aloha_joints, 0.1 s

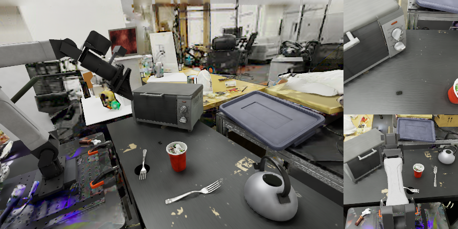R joints 1 71 72 -43 0 0, 332 5 277, 74 1 -67, 2 -100 0, 73. Camera 208 -643 475, 39 82 -43, 88 -47 -10
[0.017, 1.246, 1.264, -0.748, 0.002, -0.004, 0.98]

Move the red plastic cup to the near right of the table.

[0.019, 1.238, 1.237, -0.705, 0.031, 0.005, 0.98]
